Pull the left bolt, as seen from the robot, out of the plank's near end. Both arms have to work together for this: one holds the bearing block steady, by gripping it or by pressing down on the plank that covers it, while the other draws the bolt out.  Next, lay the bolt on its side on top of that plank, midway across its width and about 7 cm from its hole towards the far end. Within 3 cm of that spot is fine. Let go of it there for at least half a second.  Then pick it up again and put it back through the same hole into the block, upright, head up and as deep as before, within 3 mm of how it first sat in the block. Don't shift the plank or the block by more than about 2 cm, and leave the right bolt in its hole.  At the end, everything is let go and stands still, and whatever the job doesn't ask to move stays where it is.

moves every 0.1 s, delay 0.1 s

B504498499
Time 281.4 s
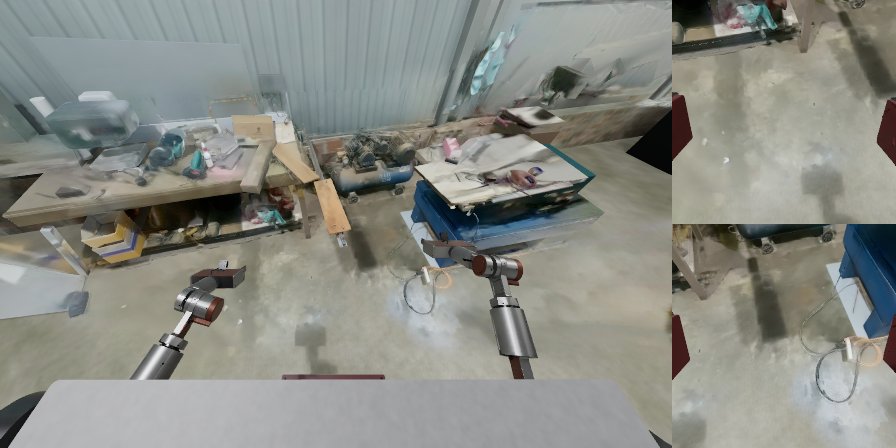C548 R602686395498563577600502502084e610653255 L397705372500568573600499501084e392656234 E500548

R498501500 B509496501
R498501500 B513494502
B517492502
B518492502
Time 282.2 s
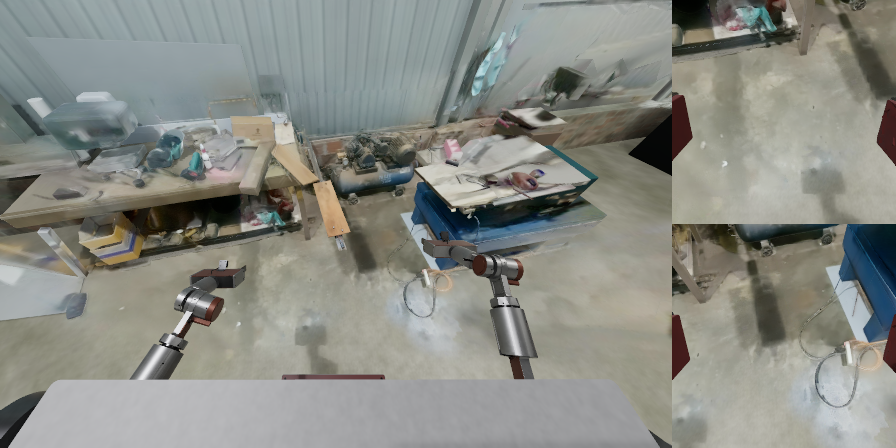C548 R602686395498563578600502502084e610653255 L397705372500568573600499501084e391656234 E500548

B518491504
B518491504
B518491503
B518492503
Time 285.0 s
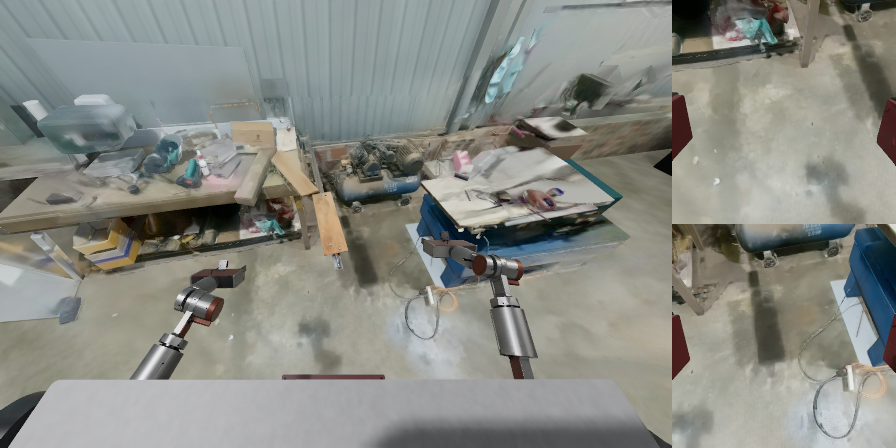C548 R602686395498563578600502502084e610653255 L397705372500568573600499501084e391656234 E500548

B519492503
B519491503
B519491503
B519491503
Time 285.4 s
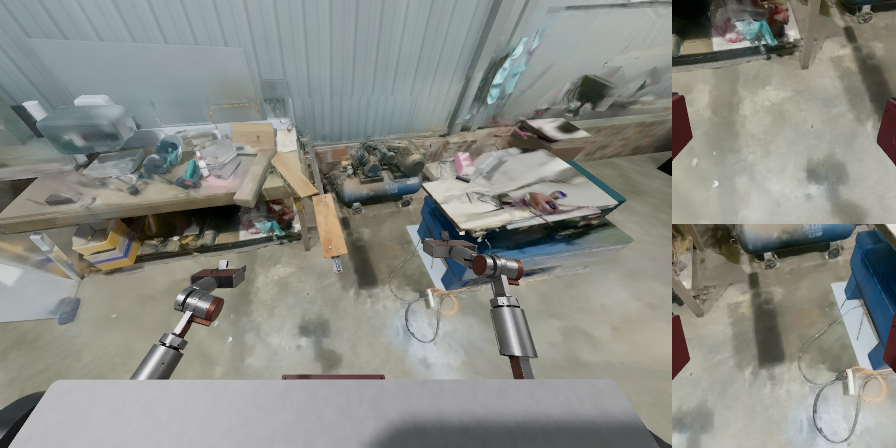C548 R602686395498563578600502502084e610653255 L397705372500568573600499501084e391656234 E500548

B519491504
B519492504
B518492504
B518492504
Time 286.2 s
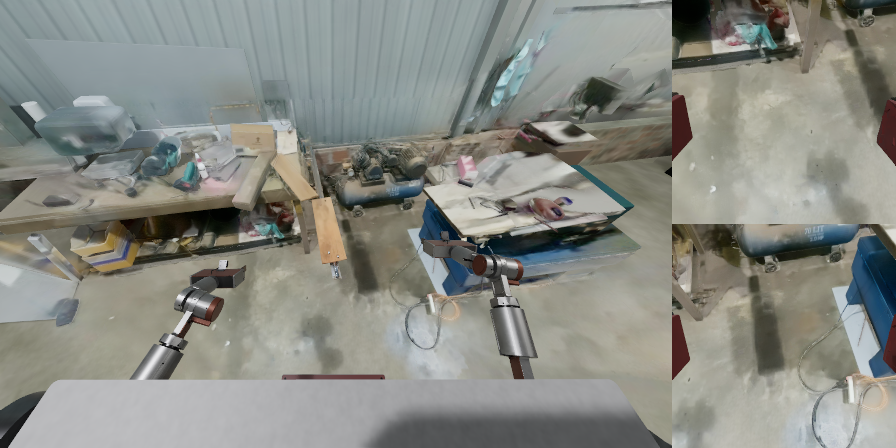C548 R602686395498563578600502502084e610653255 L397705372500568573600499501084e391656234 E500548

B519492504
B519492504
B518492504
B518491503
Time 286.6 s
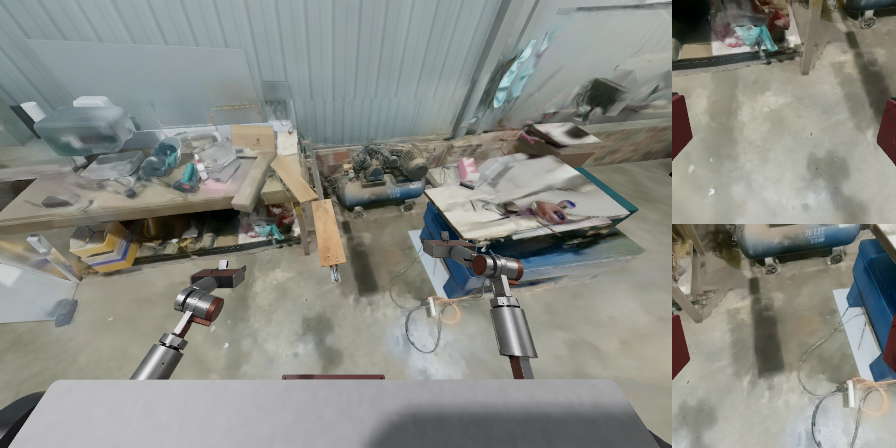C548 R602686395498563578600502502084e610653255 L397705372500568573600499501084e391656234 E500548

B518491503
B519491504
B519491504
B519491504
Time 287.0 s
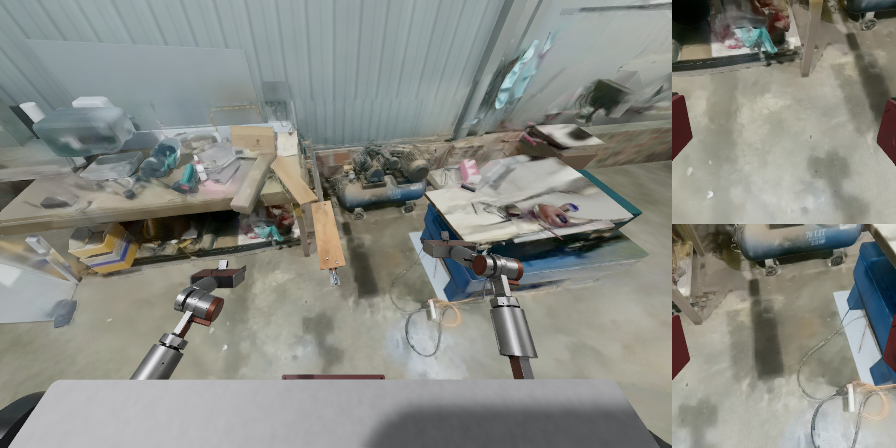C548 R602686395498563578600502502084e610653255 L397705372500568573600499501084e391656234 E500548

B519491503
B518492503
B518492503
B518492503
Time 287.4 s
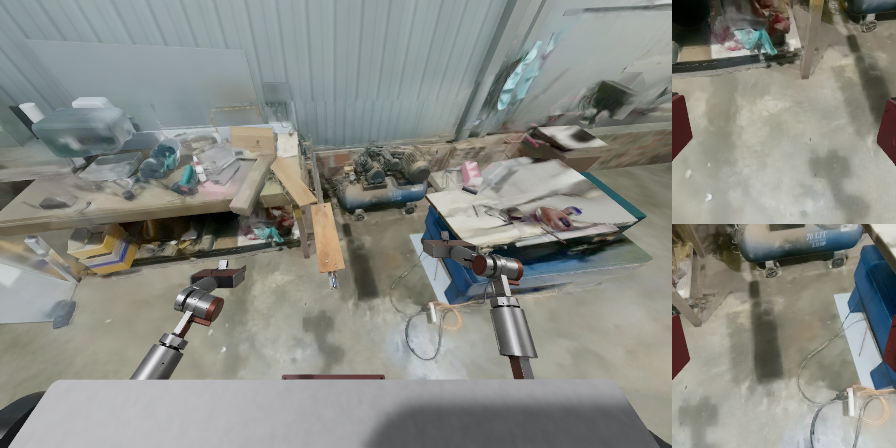C548 R602686395498563578600502502084e610653255 L397705372500568573600499501084e391656234 E500548

B518491504
B519491504
B519491504
B519491504
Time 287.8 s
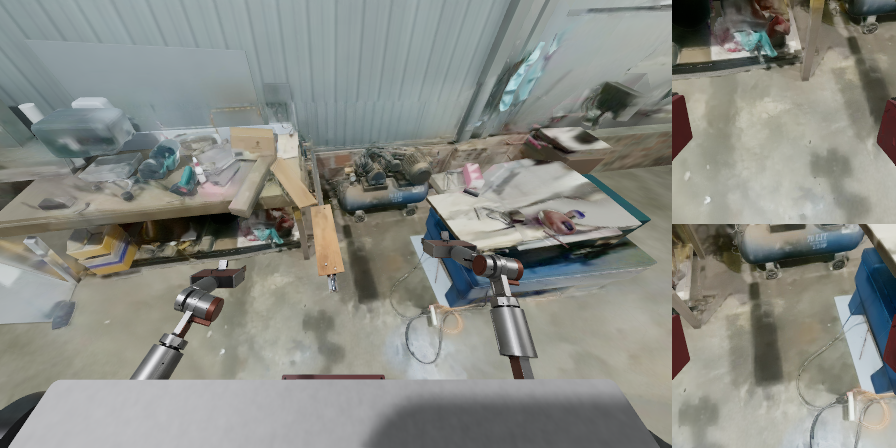C548 R602686395498563578600502502084e610653255 L397705372500568573600499501084e391656234 E500548

B519491503
B519491503
B518492503
B518492503
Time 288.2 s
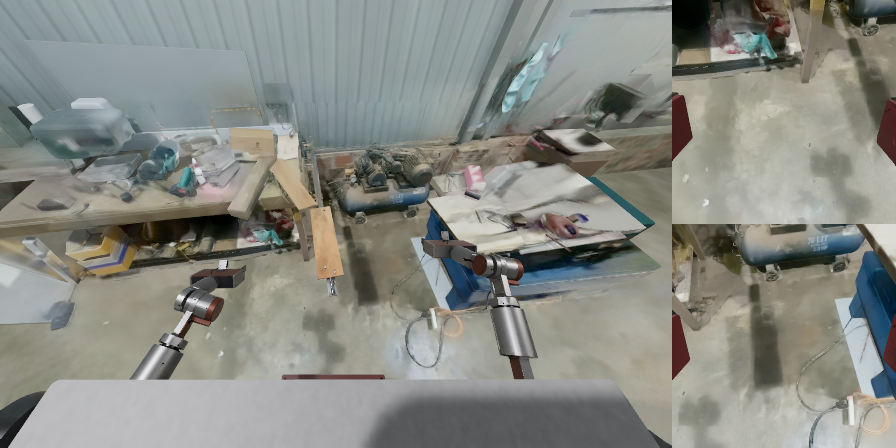C548 R602686395498563578600502502084e610653255 L397705372500568573600499501084e391656234 E500548

B518492504
B518491504
B519491504
B519491504
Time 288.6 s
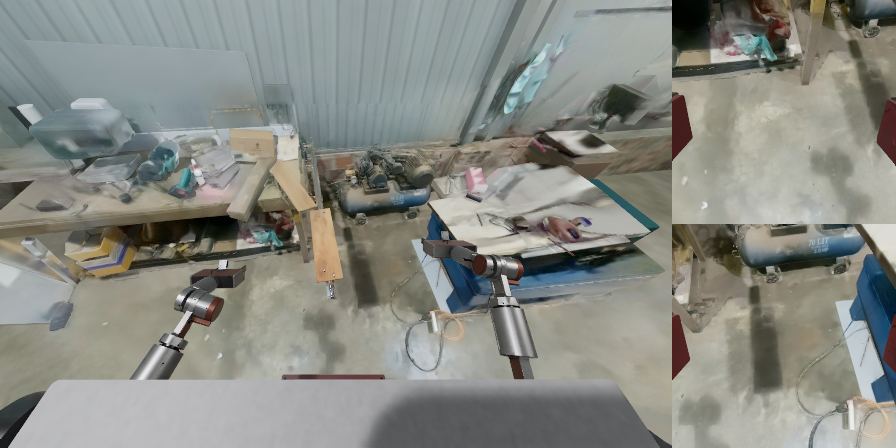C548 R602686395498563578600502502084e610653255 L397705372500568573600499501084e391656234 E500548

B519491503
B519491503
B518491503
B518492504
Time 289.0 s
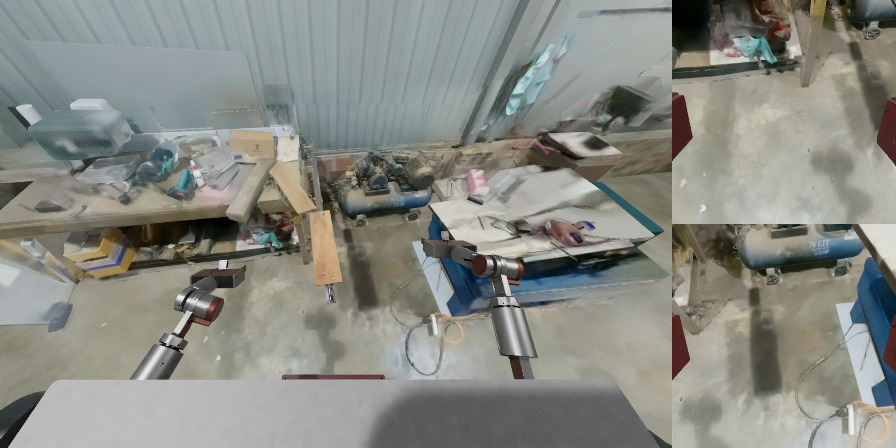C548 R602686395498563578600502502084e610653255 L397705372500568573600499501084e391656234 E500548

B518492504
B518492504
B519491504
B519491503
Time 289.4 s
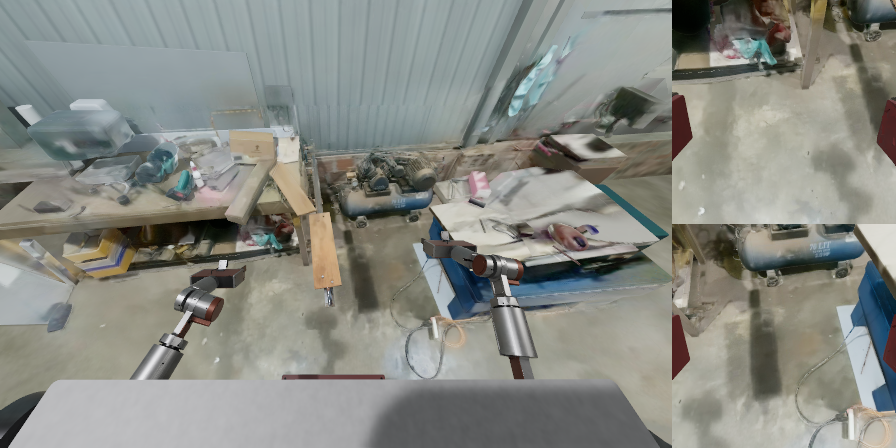C548 R602686395498563578600502502084e610653255 L397705372500568573600499501084e391656234 E500548

B519491503
B519491503
B519491504
B518491504
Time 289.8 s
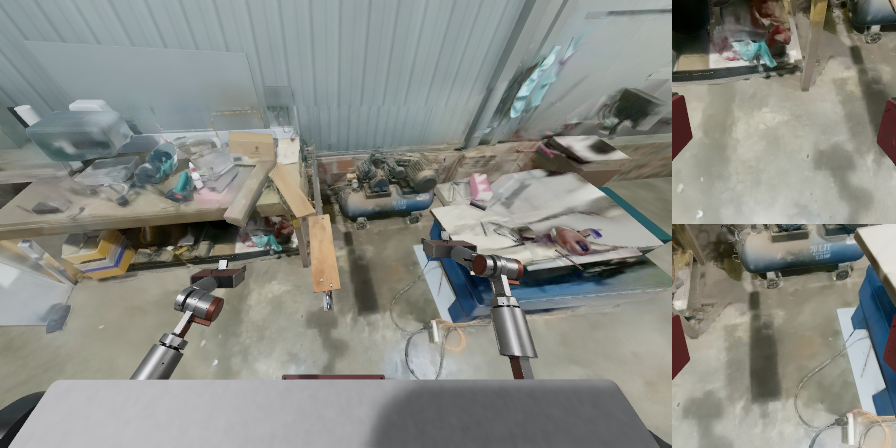C548 R602686395498563578600502502084e610653255 L397705372500568573600499501084e391656234 E500548

B518492504
B518492504
B518492504
B519491503
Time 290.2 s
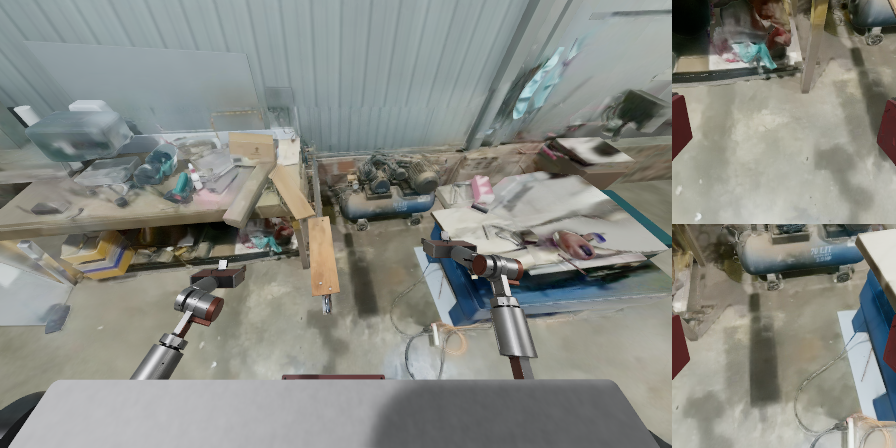C548 R602686395498563578600502502084e610653255 L397705372500568573600499501084e391656234 E500548

B519491503
B519491503
B519491504
B518491504
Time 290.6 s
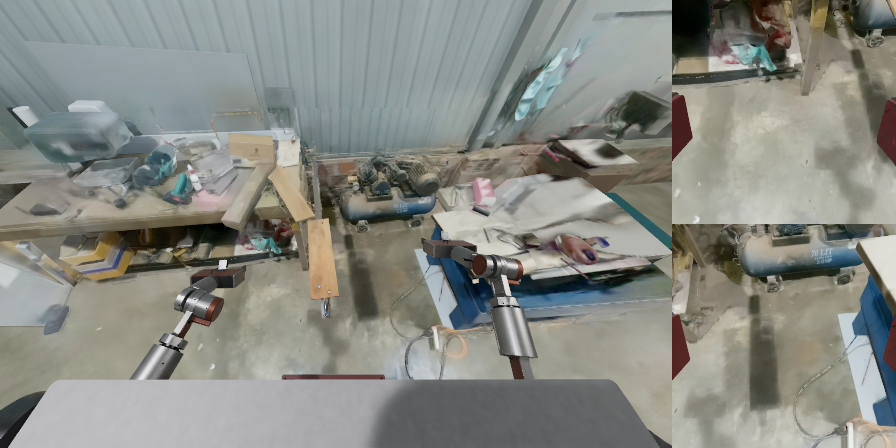C548 R602686395498563578600502502084e610653255 L397705372500568573600499501084e391656234 E500548

B518491504
B518491504
B518492503
B519492503
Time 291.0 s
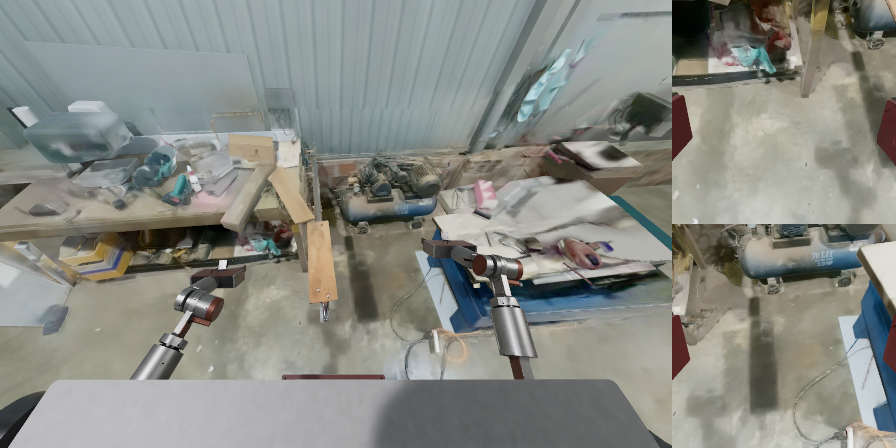C548 R602686395498563578600502502084e610653255 L397705372500568573600499501084e391656234 E500548

B519492503
B519491504
B519491504
B518491504
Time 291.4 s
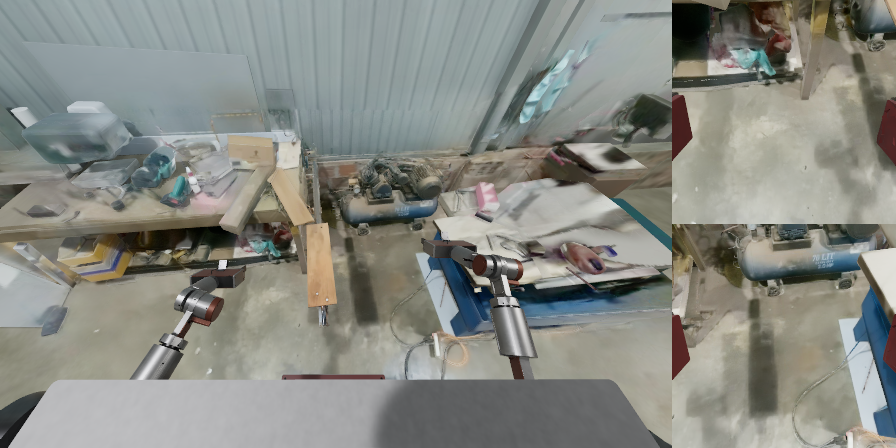C548 R602686395498563578600502502084e610653255 L397705372500568573600499501084e391656234 E500548

B518491503
B518491503
B518491503
B518491504
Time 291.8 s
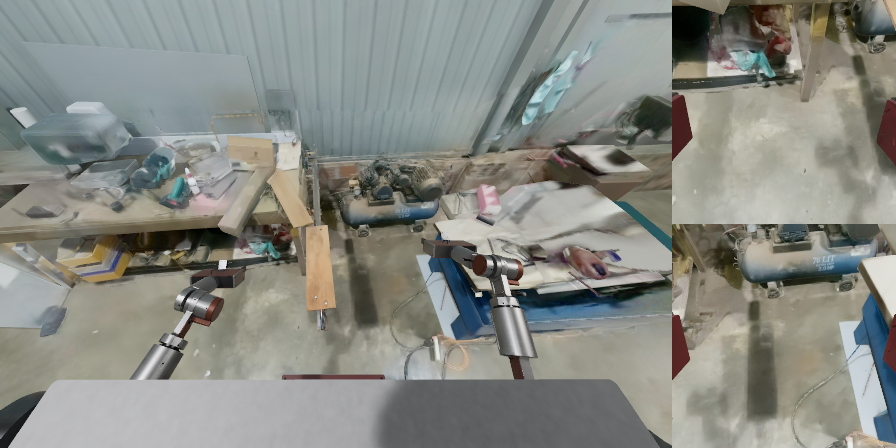C548 R602686395498563578600502502084e610653255 L397705372500568573600499501084e391656234 E500548

B519492504
B519492504
B519492504
B518491503
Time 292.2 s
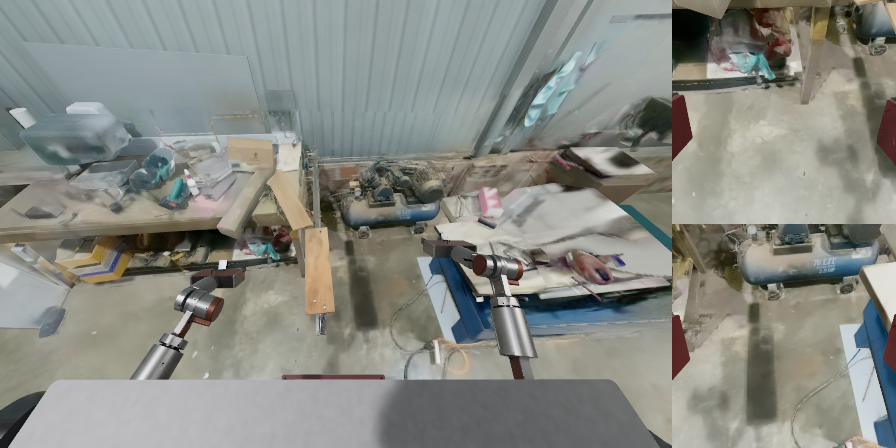C548 R602686395498563578600502502084e610653255 L397705372500568573600499501084e391656234 E500548

B518491503
B518491503
B518491503
B519491504
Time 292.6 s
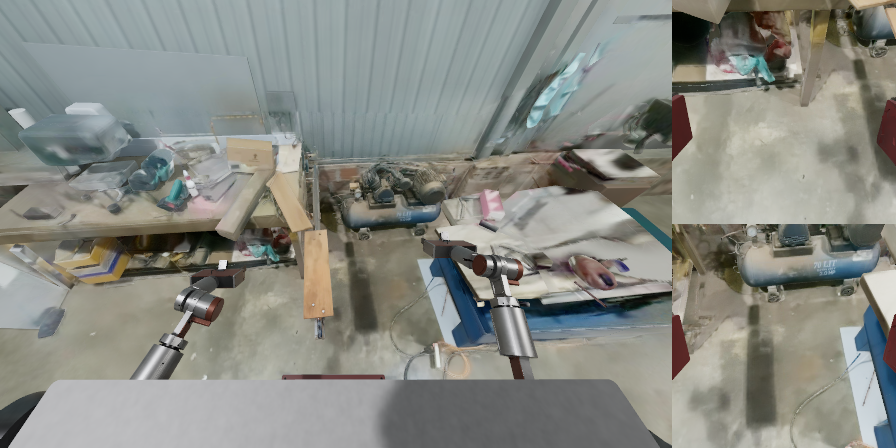C548 R602686395498563578600502502084e610653255 L397705372500568573600499501084e391656234 E500548

B514493503
B510496502
B505498501
hold
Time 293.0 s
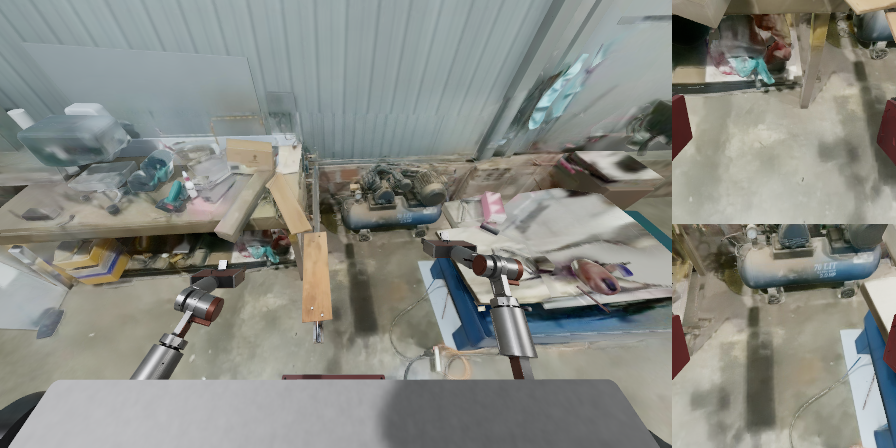C548 R602686395498563578600502502084e610654255 L397705372500568573600499501084e391656234 E500548

hold
hold
R500507500e500507500 L500507500e500507500
R500514500e500514500 L500514500e500514500
R500518500e500518500 L500518500e500518500
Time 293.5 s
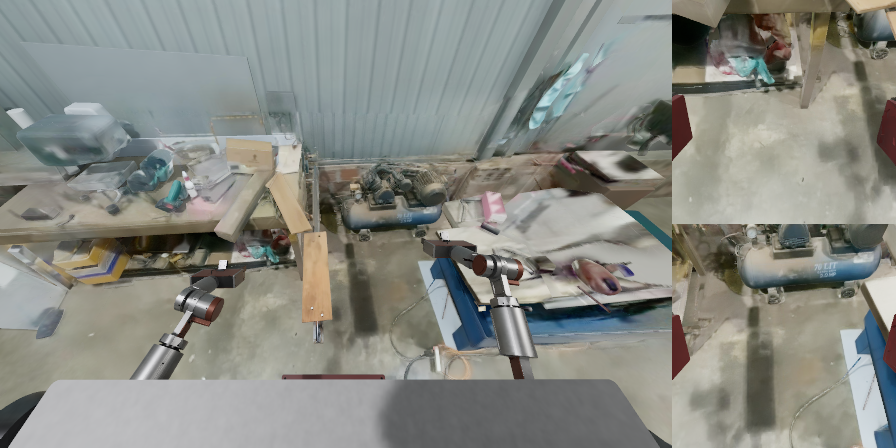C548 R602686395498563578600502502084e610653255 L397705372500568573600499501084e391656234 E500548

R500518500e500518500 L500518500e500518500
R500518500e500518500 L500518500e500518500
R500518500e500518500 L500518500e500518500
R500518500e500518500 L500518500e500518500
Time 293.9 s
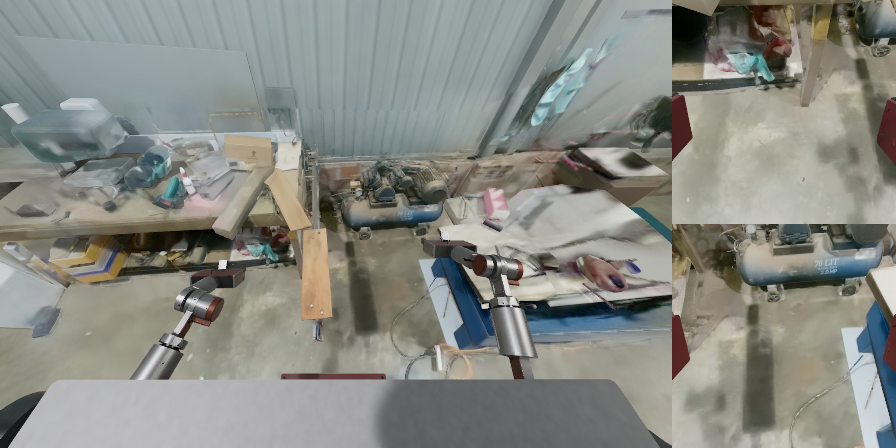C548 R602686395498563578600502502084e610653255 L397705372500568573600499501084e391656234 E500548

R500518500e500518500 L499518500e500518500
R500518501e500518500 L500518499e500518500
R500518501e500518500 L500518500e500518500
R500518500e500518500 L500518500e500518500
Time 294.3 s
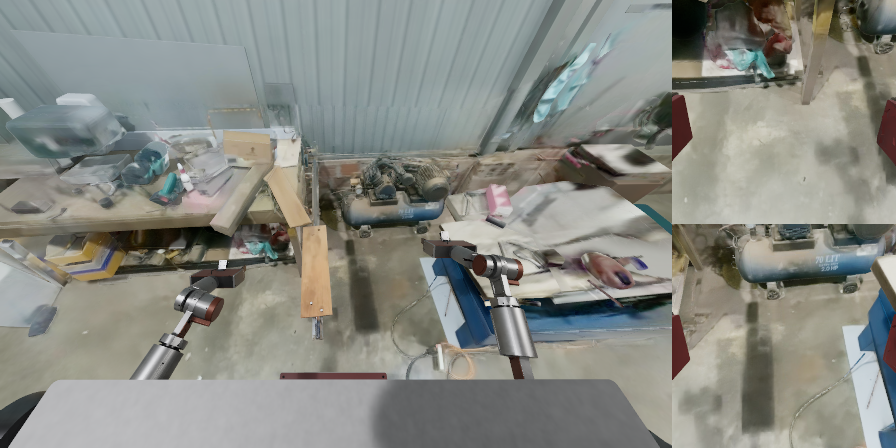C548 R602686395498563578600502502084e610653255 L397705372500568573600499501084e391656234 E500548

R500518500e500518500 L500518500e500518500
R500518500e500518500 L500518500e500518500
R499518500e500518500 L500518500e500518500
R499518500e500518500 L500518500e500518500
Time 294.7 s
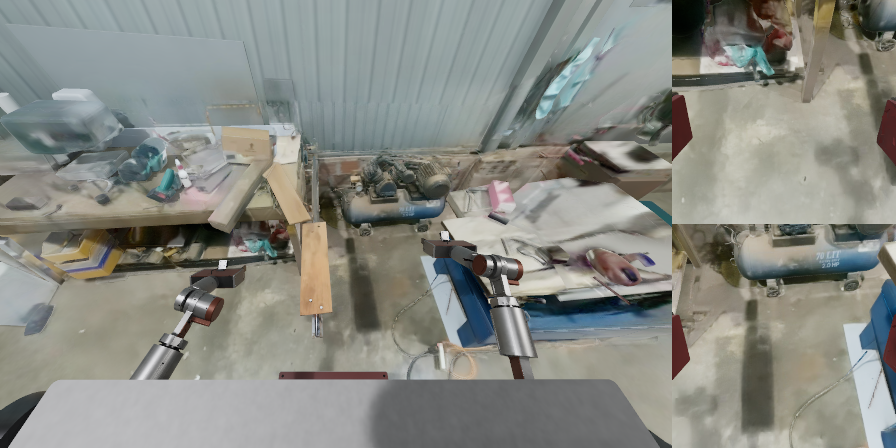C548 R602686395498563578600502502084e610653255 L397705372500568573600499501084e391656234 E500548

R500518500e500518500 L500518500e500518500
R500518500e500518500 L500518500e500518500
R500518500e500518500 L500518500e500518500
R500518500e500518500 L500518500e500518500
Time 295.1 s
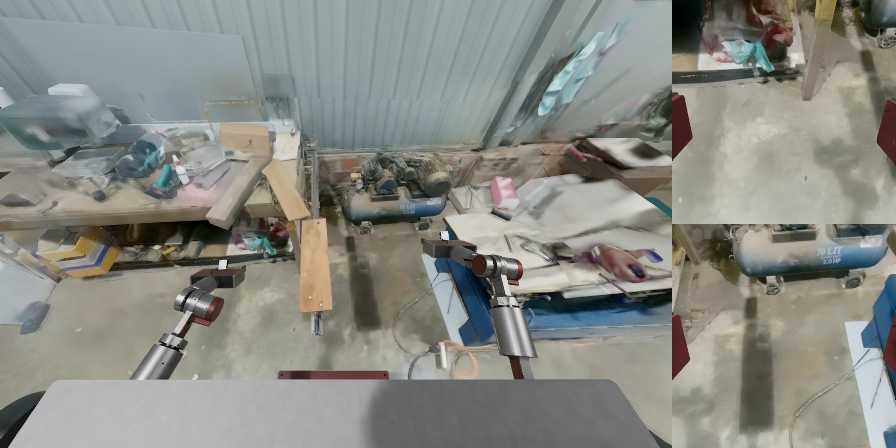C548 R602686395498563578600502502084e610653255 L397705372500568573600499501084e391656234 E500548

R500517500e500518500 L500518500e500518500
R500518500e500517500 L500518500e500517500
R500518500e500518500 L500518500e500518500
R500518500e500518500 L500518499e500518499
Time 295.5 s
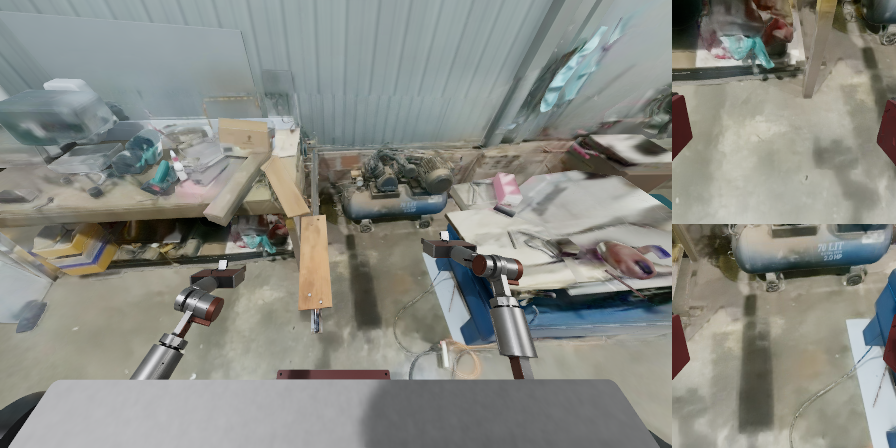C548 R602686395498563577600502502084e610653255 L397706372500568573600499501084e391656234 E500548

R500518500e500518500 L500518500e500518500
R500518500e500518500 L500518500e500518500
R500518500e500518500 L500518500e500518500
R500512500e500512500 L500512500e500512500
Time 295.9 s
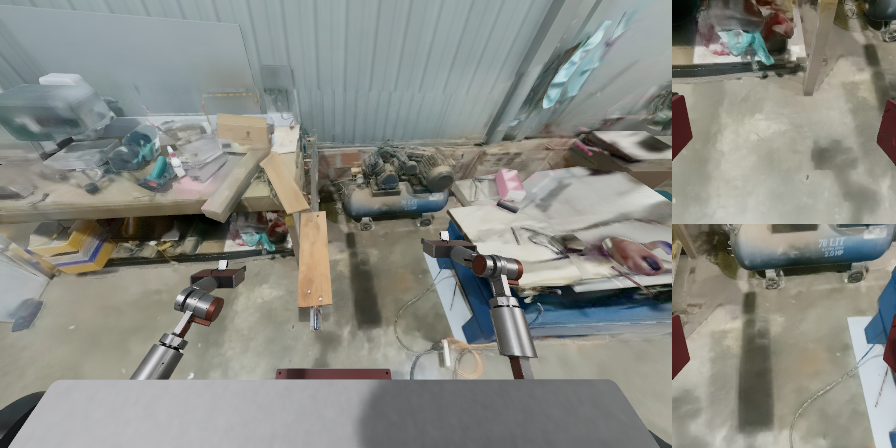C548 R602686395498563577600502502084e610653255 L397706372500568573600499501084e391656234 E500548

R500506500e500506500 L500506500e500506500
R500503500e500503500 L499503500e500503500
R500503500e500504501 L500503500e500504500
R500503500e500505501 L500503500e500505500
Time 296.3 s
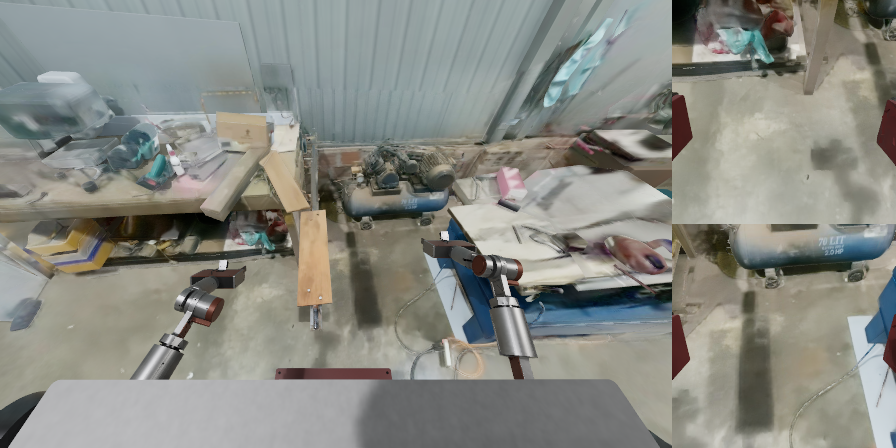C548 R602687395498563578600502502084e610654255 L397706372500568573600499501084e391656234 E500548

R500503500e500506501 L500503500e499506500
R500504500e500505501 L500504500e499505500
R500503500e500504501 L500503500e500504500
R500503500e500505501 L500503500e500505500
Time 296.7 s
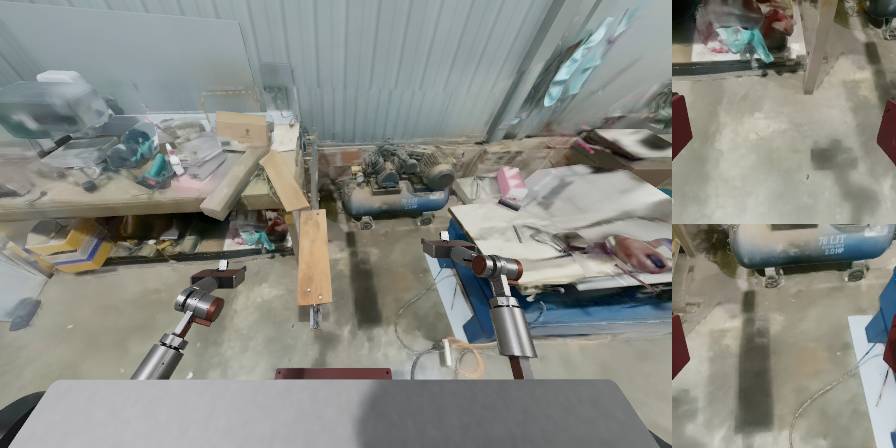C548 R602687395498563578600501502084e610654255 L398706372500568573600499501084e391656234 E500548

R500503500e500506501 L500503500e500506500
R500503501e500504501 L500503500e500505500
R500503501e500503501 L500503499e500503499
R500503500e501504500 L500503500e500504500
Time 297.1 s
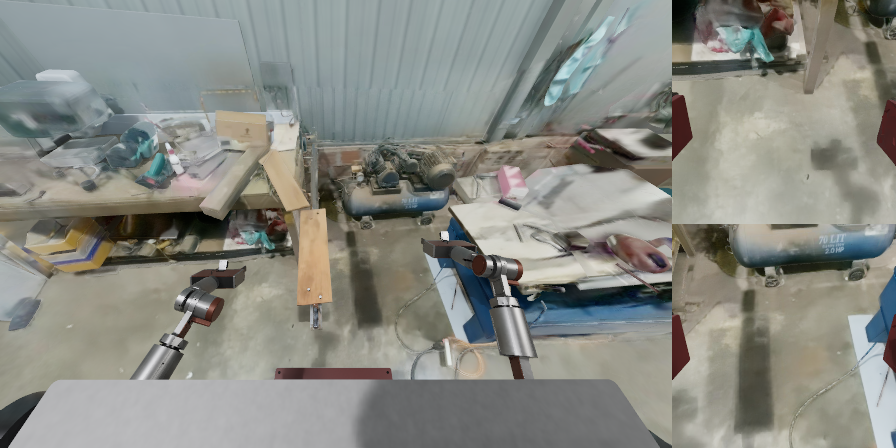C548 R602687395498563577600501502084e610654255 L397706372500568573600499501084e391656234 E500548

R500503500e501505500 L500503500e500505500
R499502500e500505500 Le500505500
Re500503500 Le500503500
Re500501500 Le500501500
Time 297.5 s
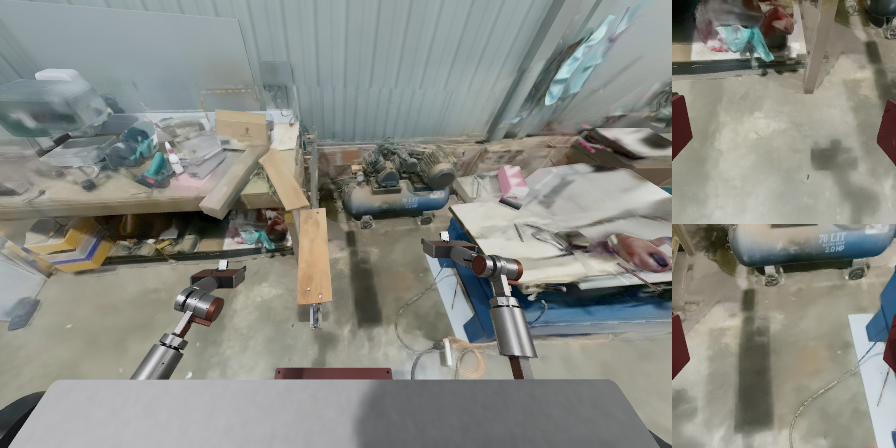C548 R602687395498563577600502502084e610653255 L397706372500568573600499501084e392656234 E500548

Re500501500 Le500501500
Re500501500 Le500500500
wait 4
R493500497500498500500 L504499498
R485499495500497500500 L509497496501500500500
R468498490500493500490 L518495493503501500493
R456498486501490500490 L526494489505501500493
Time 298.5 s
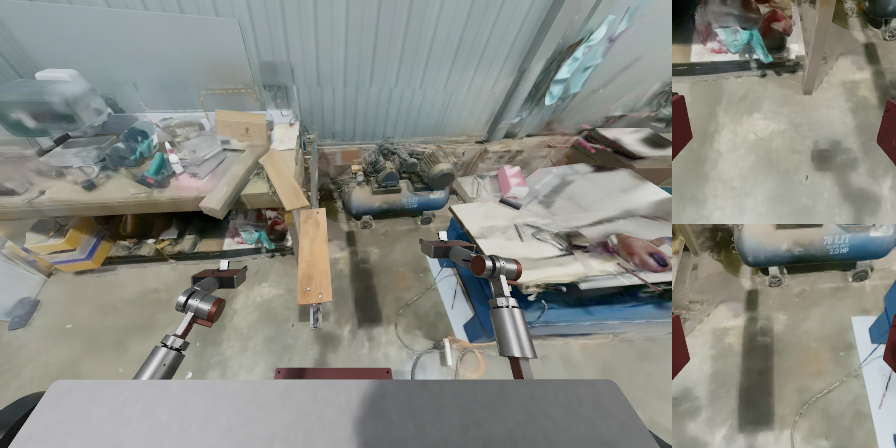C548 R598686394495563577600501505081e609654254 L400704371500567574600499501082e394656232 E500548

R445498482501487501487 L532492485505500500492
R440498480500486501490 L535492483505500499494
R439499479500486500487 L536492482506501499491e522498474
R439499479501485500490 L535493482506501500493e518496473
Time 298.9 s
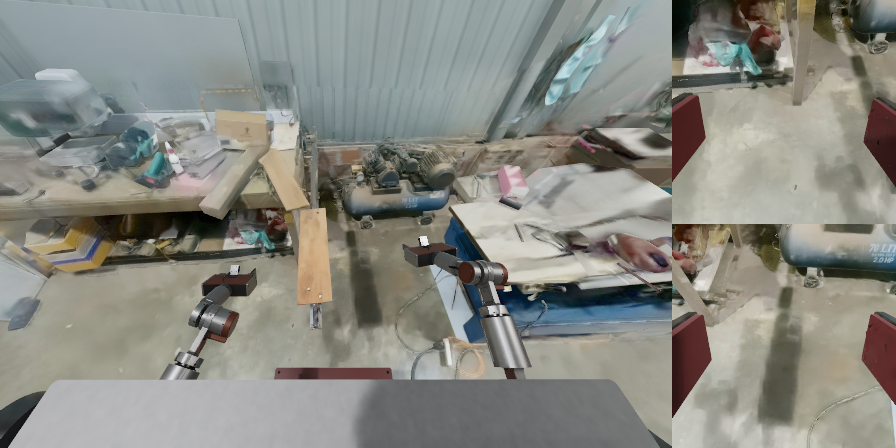C548 R575685386480562576597501524062e607655250 L414701365501561579600498500070e406656223 E500548

R439499479501485501487 L534493482506502501491
R439500479500485501490 L536493481506501500493
R440501479500484500486 L534495481506501500491
R438501478501483501489 L536495480506501499493e523490475
